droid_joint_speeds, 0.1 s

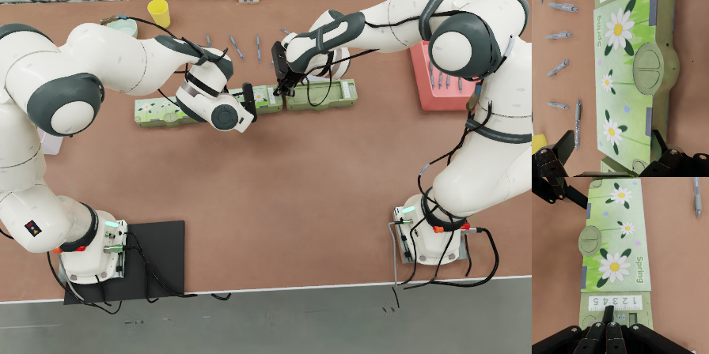R joints 16 31 24 -120 35 159 -91, 461 -78 64, -5 47 -88, 100 10 -1, 0. L joints -51 26 -1 -125 83 146 -43, 439 106 68, 64 7 -76, -76 -8 -65, 88. Camera -247 -3 1105, 35 -2 -94, -5 -100 0

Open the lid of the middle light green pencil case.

[0.00, 0.07, 0.00, -0.02, -0.02, 0.06, 0.00, 1.00, 0.00, 0.00, 0.00, 0.00, 0.00, 0.00, 0.00, 0.00]
